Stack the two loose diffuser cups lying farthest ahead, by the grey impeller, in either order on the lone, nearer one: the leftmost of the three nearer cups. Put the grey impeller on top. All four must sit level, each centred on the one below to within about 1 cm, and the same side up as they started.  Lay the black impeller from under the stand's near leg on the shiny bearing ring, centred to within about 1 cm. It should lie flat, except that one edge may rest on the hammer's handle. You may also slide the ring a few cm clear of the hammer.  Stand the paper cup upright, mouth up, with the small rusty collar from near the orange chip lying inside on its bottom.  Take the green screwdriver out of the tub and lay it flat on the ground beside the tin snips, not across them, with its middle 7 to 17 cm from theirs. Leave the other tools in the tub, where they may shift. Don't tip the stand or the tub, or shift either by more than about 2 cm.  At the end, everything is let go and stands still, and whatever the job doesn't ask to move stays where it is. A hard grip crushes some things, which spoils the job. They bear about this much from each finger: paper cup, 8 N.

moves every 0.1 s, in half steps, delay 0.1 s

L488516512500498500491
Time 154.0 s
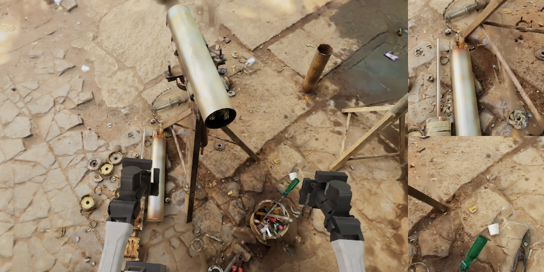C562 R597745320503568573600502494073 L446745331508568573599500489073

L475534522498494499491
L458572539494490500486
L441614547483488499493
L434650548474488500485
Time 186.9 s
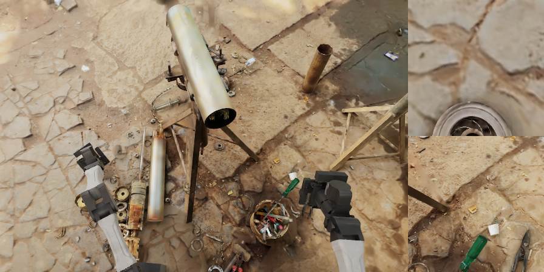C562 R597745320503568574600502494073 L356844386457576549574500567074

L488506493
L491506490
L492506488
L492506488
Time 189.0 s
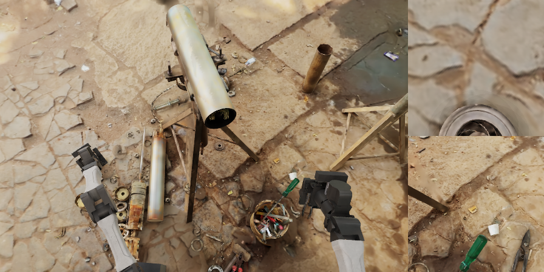C562 R597745320503568574600502494073 L355845385458577549576499566064

L498452506
L497436507
L498416506
L497396507
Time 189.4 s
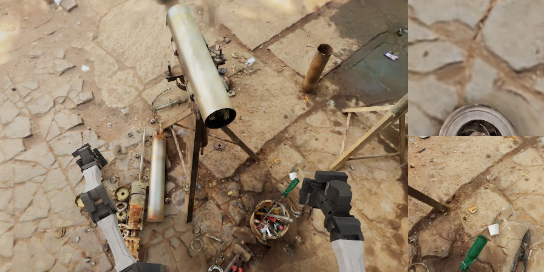C562 R597745320503568574600502494073 L356844383460579546576500566064

L495374511507500503490
L491354516510498507490
L494358500512498507490
L499372482512496507490
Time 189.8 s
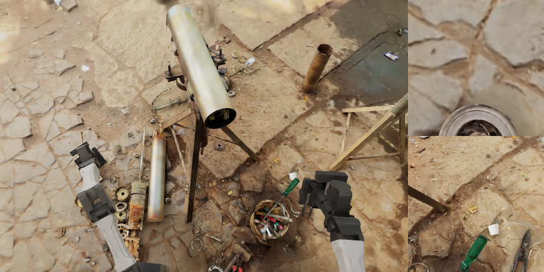C562 R597745320503568574600502494073 L357834381460580545576501566064

L506396444508496506490
L510414415507496505490
L513424393505496504490
L513424386507498505490
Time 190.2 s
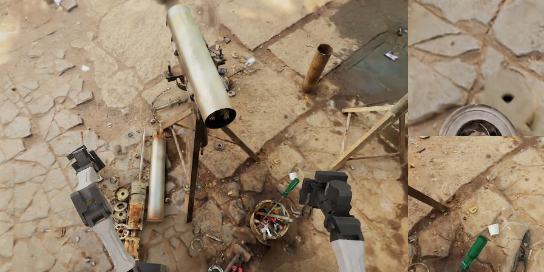C562 R597745320503568574600502494073 L360827367459580544574501567064

L515422387508498506490
L518422390508500506490
L520426391508502506490
L522430392508502506490
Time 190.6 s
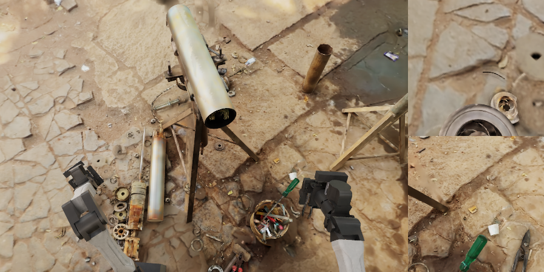C562 R597745320503568574600502494073 L363822346458580543572501569064

L523434390508502506490
L522438392508502506490
L520444406508504506490
L516450420508504506490
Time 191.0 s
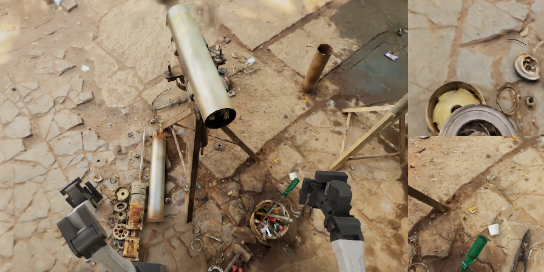C562 R597745320503568574600502494073 L367817325457580543571501570064

L514464445508504506490
L514474462508502506490
L511478485508502506490
L506476496507502505490
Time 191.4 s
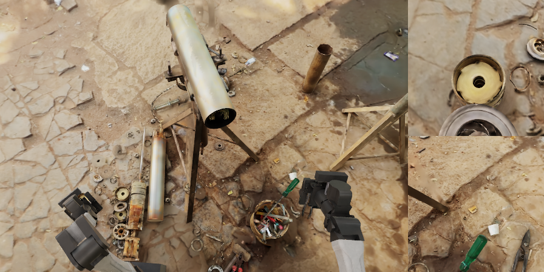C562 R597745320503568574600502494073 L370816317457579543571501570064

L500470504508502506490
L497468507508502506490
L497468507508502506490
L496468505508500506490
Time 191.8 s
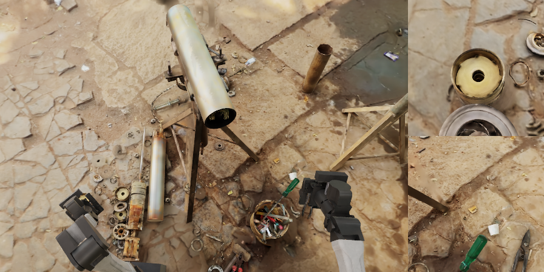C562 R597745320503568574600502494073 L370816317457579544572500570064

L496474505507500505490
L499486502
hold
L503502497
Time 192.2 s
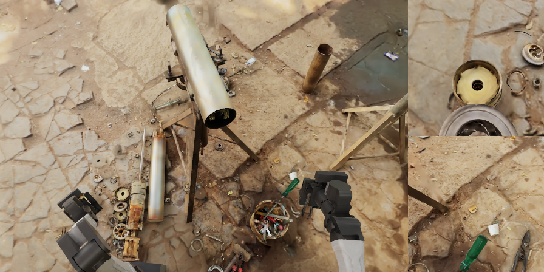C562 R597745320503568574600502494073 L369813317456577546572500570064

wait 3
L478508521
L459518541
L458518543
L455528546
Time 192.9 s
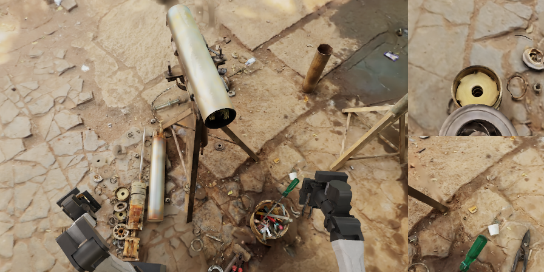C562 R597745320503568574600502494073 L365813322455576547572500570064

L455534544
L456536542
L467538532
L475542524
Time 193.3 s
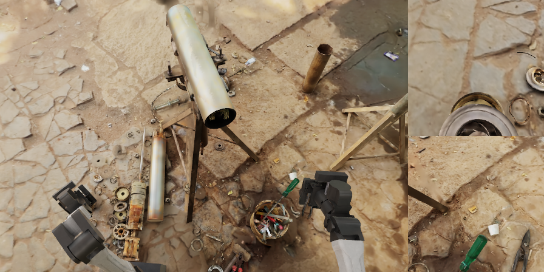C562 R597745320503568574600502494073 L359815328454575548572500570064

L478544521
L483538515
L486534512
L490534509
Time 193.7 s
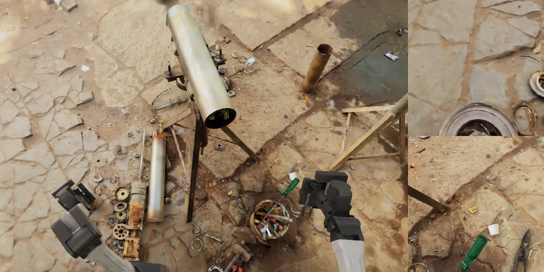C562 R597745320503568574600502494073 L357819330455576547572500570064

L492538508
L493538506
L493538506
L493536506
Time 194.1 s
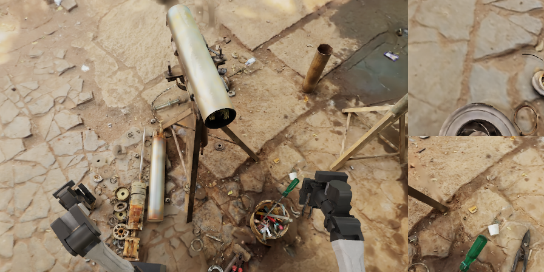C562 R597745320503568574600502494073 L357822330455576547572500570064

L493532506
L494526504
L493522506
L493520506
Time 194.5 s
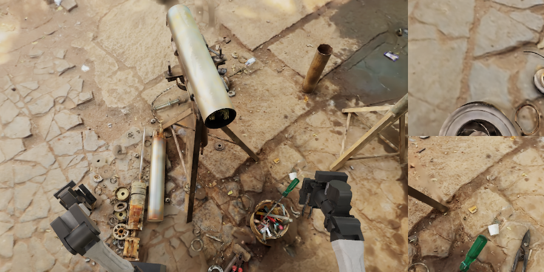C562 R597745320503568574600502494073 L357823330455576547572500570064

L493520506
L493520506
L497516503
L497510501
L497504501
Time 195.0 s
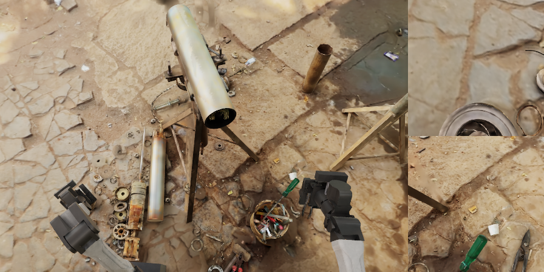C562 R597745320503568574600502494073 L356826331456577546572500570064

hold
hold
hold
hold
L500500500500500500514
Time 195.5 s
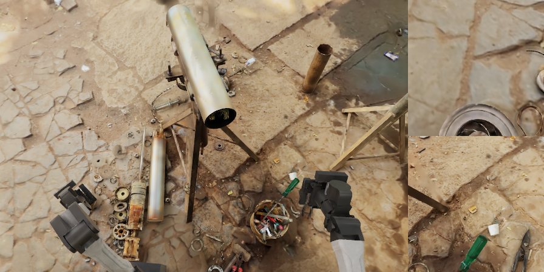C562 R597745320503568574600502494073 L356826331456577546572500570064

L500500500502500501511
L500500500500500500509
L503502497
L504504495
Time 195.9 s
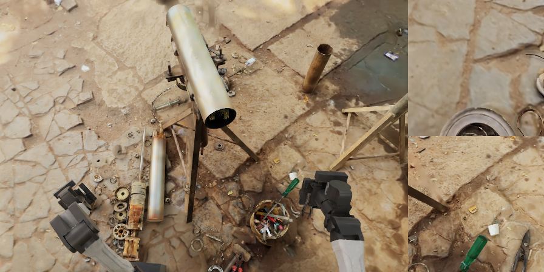C562 R597745320503568574600502494073 L355825331455576547572499570074

L504504495
L510498491
L515490485
L522484479
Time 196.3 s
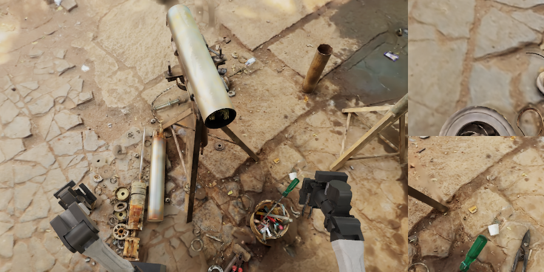C562 R597745320503568574600502494073 L356826331455576547572499570074

L529478473
L530462471
L526448474
L530430471505500504500
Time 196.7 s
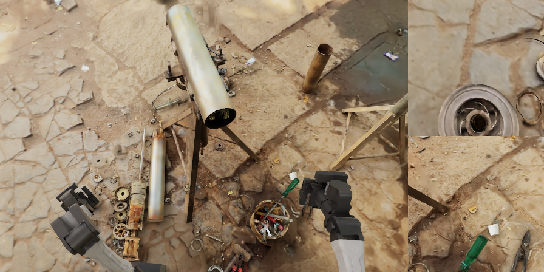C562 R597745320503568574600502494073 L360824327457578545572499570074

L534418465
L559420462500510504500
L578428465498518504500
L611460469490534502500
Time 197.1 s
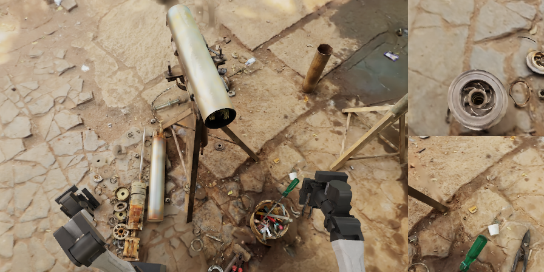C562 R597745320503568574600502494073 L367813320457578546573500568074

L637486478485548500500
L654502480482558501485
L654506476482560501485
L648502474484558502482
